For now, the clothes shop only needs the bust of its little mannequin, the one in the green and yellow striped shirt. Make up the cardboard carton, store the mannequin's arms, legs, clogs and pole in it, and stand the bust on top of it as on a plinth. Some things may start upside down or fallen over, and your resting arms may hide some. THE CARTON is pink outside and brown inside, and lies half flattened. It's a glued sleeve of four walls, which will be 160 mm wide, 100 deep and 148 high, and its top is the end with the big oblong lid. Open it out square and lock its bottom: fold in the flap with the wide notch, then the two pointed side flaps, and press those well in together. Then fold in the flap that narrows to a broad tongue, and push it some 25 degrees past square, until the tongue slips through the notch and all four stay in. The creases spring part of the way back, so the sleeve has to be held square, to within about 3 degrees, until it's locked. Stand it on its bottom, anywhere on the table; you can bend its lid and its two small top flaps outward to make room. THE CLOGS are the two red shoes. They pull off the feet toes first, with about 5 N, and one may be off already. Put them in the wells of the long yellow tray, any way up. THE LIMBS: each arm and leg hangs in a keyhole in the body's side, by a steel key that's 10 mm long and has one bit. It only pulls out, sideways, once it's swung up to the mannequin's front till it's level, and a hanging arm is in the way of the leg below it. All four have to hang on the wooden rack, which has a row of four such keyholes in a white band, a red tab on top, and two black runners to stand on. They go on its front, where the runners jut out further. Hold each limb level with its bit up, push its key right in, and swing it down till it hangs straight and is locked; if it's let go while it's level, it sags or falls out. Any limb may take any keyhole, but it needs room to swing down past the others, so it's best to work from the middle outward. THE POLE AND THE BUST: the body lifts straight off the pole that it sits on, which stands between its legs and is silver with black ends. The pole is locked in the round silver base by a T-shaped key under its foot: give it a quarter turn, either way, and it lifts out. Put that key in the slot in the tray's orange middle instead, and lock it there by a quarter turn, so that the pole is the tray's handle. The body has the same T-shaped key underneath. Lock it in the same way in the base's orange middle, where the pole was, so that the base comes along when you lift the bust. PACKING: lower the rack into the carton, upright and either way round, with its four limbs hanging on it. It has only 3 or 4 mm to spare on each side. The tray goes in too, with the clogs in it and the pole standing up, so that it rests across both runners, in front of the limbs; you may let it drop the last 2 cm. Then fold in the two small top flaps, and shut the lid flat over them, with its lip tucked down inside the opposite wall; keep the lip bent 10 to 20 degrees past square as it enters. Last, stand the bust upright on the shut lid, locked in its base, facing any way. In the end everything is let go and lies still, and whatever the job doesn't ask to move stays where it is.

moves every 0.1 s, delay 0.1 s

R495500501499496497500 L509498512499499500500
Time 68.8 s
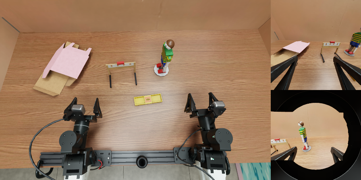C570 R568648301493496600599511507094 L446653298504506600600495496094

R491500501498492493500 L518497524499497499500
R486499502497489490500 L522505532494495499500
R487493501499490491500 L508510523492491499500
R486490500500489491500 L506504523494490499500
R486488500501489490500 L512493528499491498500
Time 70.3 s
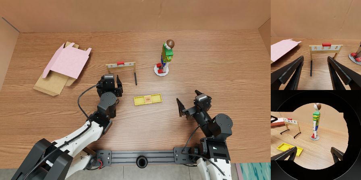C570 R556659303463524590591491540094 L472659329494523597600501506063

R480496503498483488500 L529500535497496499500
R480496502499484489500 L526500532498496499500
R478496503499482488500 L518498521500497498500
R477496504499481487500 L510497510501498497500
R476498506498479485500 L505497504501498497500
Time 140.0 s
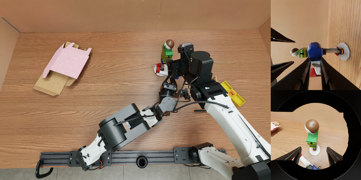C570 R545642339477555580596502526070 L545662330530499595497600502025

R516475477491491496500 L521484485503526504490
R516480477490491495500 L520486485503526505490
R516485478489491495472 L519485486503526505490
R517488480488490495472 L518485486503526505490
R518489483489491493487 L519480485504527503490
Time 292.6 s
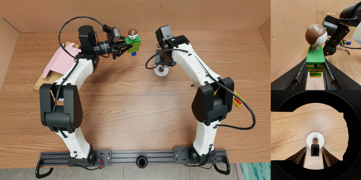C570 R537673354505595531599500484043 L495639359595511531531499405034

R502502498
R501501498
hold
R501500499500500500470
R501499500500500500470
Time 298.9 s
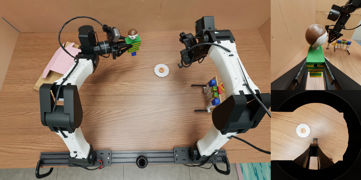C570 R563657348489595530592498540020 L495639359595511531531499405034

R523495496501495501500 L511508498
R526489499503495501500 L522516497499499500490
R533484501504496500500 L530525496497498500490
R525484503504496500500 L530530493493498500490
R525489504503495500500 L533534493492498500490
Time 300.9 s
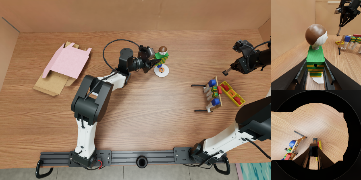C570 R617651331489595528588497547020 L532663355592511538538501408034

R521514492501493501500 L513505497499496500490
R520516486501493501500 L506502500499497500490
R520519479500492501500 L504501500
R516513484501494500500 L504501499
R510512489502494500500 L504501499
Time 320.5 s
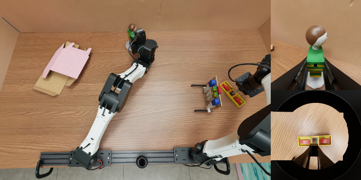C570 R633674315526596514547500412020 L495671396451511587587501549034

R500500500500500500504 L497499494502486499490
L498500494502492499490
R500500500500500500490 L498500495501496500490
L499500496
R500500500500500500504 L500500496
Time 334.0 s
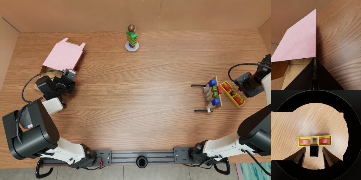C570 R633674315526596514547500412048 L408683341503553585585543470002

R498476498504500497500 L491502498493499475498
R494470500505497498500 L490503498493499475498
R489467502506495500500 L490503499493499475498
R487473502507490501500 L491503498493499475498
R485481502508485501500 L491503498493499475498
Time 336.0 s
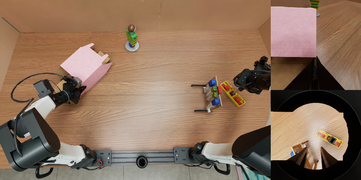C570 R618657319503589545587520454037 L436682321558555560573497432003

R465493499507478504500 L543499473505519495498
R467494499507480504500 L537499476505516495498
R465493501508479503500 L538501476504517494498
R463493500509478503500 L540504474503518492498
R467494500508481503500 L535505477502516493498
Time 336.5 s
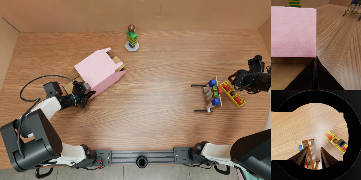C570 R609655320491586550594525475037 L450682314573550548557496418003

R464493499508479503500 L534501484505517493498
R460493499509477504500 L535496489507519493498
R454492499510474504500 L541496489508521491498
R452491499512473504500 L541496489509522490498
R450491499512472504500 L540497490509522489498
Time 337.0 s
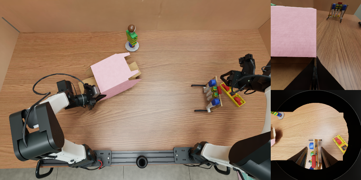C570 R598653322475581554596528502037 L465682310587540529534494406003

R450492497512472504500 L539498493510521489498
R449492497512472505500 L525498496509514492498
R449493495512473505500 L512498497507507495498
R449494495512473505500 L503498498505503497498
R449496494511473506500 L501498499504502498498
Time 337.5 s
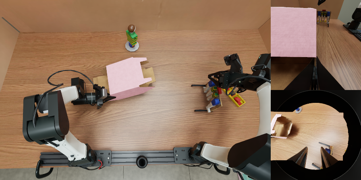C570 R582651323456573552589529535037 L474682308594531516517497402003

R449498494510473506463 L501498500503501498498
R449502494509473507463 L501498500503501498498
R449503494509474507488 L501498500
R449504494509474507500
R450501495511474506500
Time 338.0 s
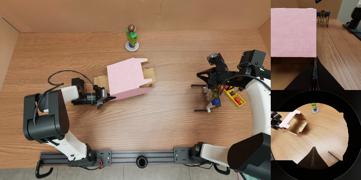C570 R565649323438566543572526565000 L474682308594530515516500401003

R451498497513474506500
R452495499514474506500
R452492500514474505500
R452492500514474506500
R452491499514475506500
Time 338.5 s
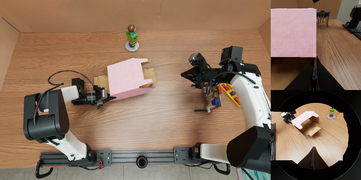C570 R547649323424558529546517587000 L474682308594530515516500401003

R452494496512475506500
R453496494511475506500
R467496494508482506500
R471496494507484506500
R471496495507485506500
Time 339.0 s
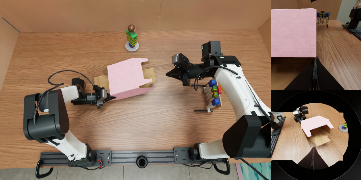C570 R533649323417554514521508597000 L474682308594529515516500401003

R469496495507484506500
R477497494504488505500
R481497495504490504500
R483498496503491503500
R482499496503491503500
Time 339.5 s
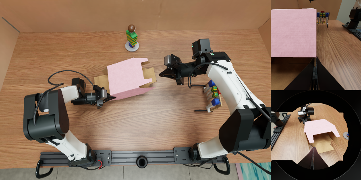C570 R525649323415552505507502600000 L474682308594529515516500401003

R484499496502492503500
R485499496502493503500
R486499496502493503500
R486500496501493503500
R487500496501494503500
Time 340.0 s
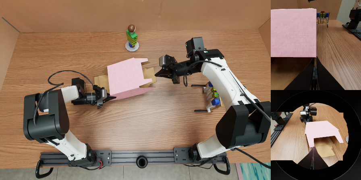C570 R521650323415553500500500600000 L474682308594529515516500401003

R490499496501495503500
R492497496500497503500
R494497496500497503500
R494498496499498503500
R494497496500498503500
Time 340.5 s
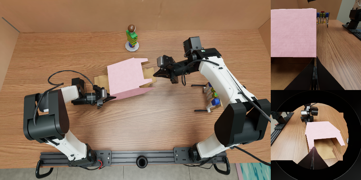C570 R520651323415553499498499600000 L474682308594529515516500401003

R494498496499498503500
R495498495499498503500
R497499497
R498500498
hold
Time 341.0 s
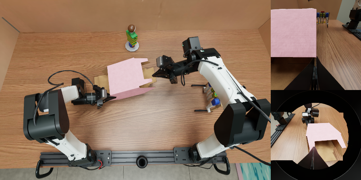C570 R519650322414550497496499600000 L474682308594529515516500401003

R500502498
R501502499
R501502499
R501502500
R501502500
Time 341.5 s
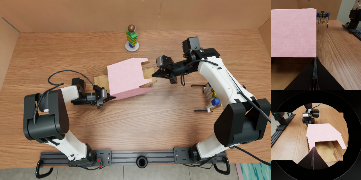C570 R518650322413550497496499600000 L474682308594529515516500401003

R501502500
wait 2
R494514496498498499500
R488527492497496499500
R486532491496496499500
R487528493497497499500
R491523497
R493525497498500498500
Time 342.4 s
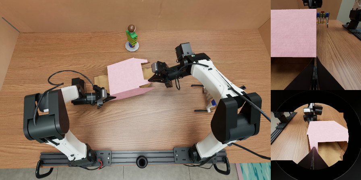C570 R514659320414550492491500600000 L474682308594529515516500401003

R493527496497501497500
R492528497496502495500
R489524496496502495500
R488522496496502495500
R487519496496503495500
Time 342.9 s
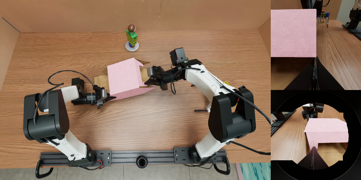C570 R510667319414550492490499599000 L474682308594529515516500401003

R486517496496503495500
R486516496496503496500
R485515496496503496500
R489513496495502496500
R493510496495502496500
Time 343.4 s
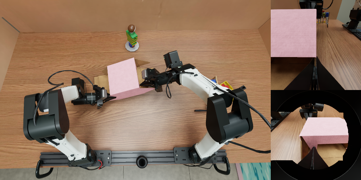C570 R505670318415551493491499600000 L474682308594530515516500401003

R513493506499503500500
R530476517502504504500
R539475524503504505500
R540475534508505505500
R526483526508502504500
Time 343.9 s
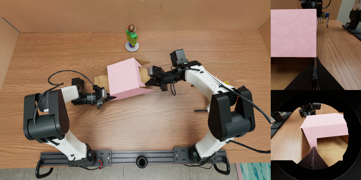C570 R515667322414550495498505600000 L474682308594529515516500401003

R520494528507501499500
R519498535506502495500
R518499536506503494500
R520502540506504492500
R520502543505504492500
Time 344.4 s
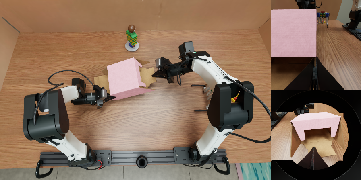C570 R521667332415553498500503600000 L474682308594529515516500401003

R518502539505504492500
R515503540504504493500
R512502543503503493500
R510501536503503495500
R504502536504501496500
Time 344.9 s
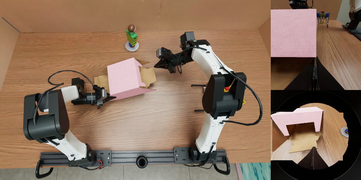C570 R525670347419558501503502600000 L475682308594529515516500401003

R499501535503500497500
R497500531504499498500
R494503524503498497500
R490502519503498496500
R488501517504497496500
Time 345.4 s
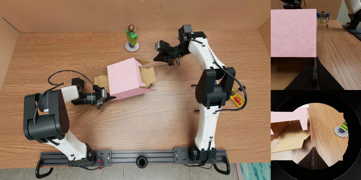C570 R524671357420559500502502600000 L475682308594529515516500401003

R487500509503497497500
R489499505503497497500
R491498503503498498500
R491497503503498498500
R491497503503498498500
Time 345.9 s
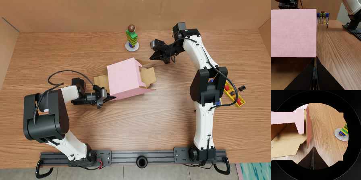C570 R519672358420560497498502600000 L475682308594529515516500401003

R491498504503498498500
R491498503502498498500
R494499503502498498500
R497499504503499498500
R499498504503500498500
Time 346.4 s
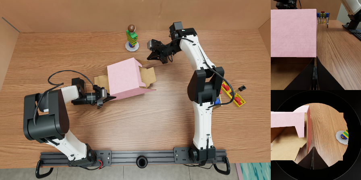C570 R516672358421561495495502600000 L475682308594529515516500401003

R500498504503500498500
R500498504
R500498503
R499497504
R499498502
R499498502
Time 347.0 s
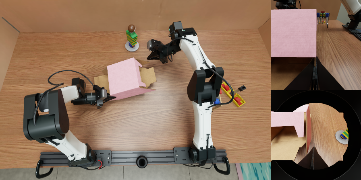C570 R516672358422562496495500600000 L475682308594529515516500401003

hold
hold
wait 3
R501494491500499496500
R502489481501498492500
R499489479503497492500
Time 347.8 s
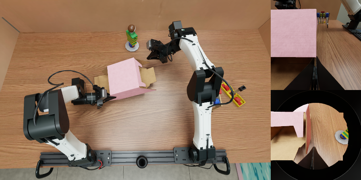C570 R516673357424564495495501600000 L475682308594529515516500401003

R496486479505497494500
R495486481504498497500
R494490480
R492493479499499499500
R490494478
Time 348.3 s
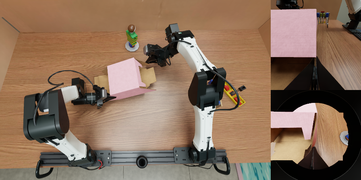C570 R513673351427569495491498600000 L474682308594529515516500401003

R488494479
R487493479
R485492478
R481494474497500502500
R482494475496499502500
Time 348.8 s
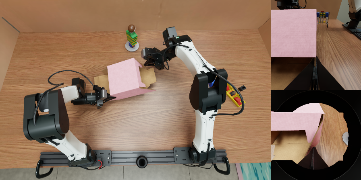C570 R510675348429570498492495600000 L474682308594530515516501401003

R486492479495499502500
R505484485495501506500
R520478488496502509500
R524476489496502510500
R531473491499504511500
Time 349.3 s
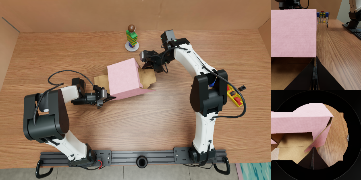C570 R511674345426567495493501600000 L474682308594529515516501401003

R536471493501505511500
R534472482502505510500
R529474472504505509500
R521479460503504508500
R517481456502504507500
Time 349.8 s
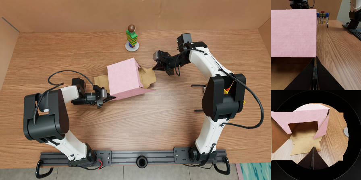C570 R524669338420561501501500600000 L475682308594529515516500401003

R513484463501504506500
R512488463500504506500
R512491459500504505500
R511492465499503504500
R508493465500503504500
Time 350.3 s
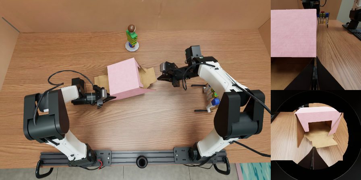C570 R528667323418558504505499600000 L475682308594529515516500401003

R507496464500502503500
R506497467499502503500
R500499475501499500500
R496503479501497499500
R494505479501496497500
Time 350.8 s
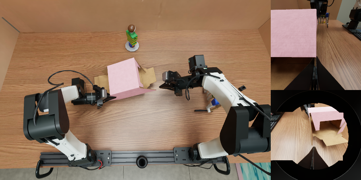C570 R529668314418557504505500600000 L475682308594529515516500401003

R495503483501497497500
R494502489501496497500
R494502493501496498500
R493502495500496498500
R493503497500496498500
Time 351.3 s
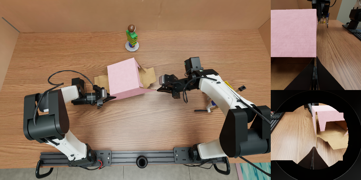C570 R526670311420560500499499600000 L475682308594529515516500401003

R493503499500497498500
R493504499499497498500
R493504499499497498500
R496503499499498498500
R499501498
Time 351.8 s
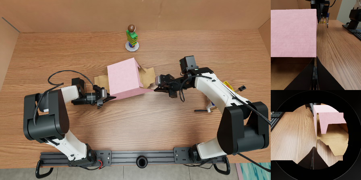C570 R522671311421562497495499600000 L475682308594529515516500401003

hold
hold
R501500498
R501500498
hold
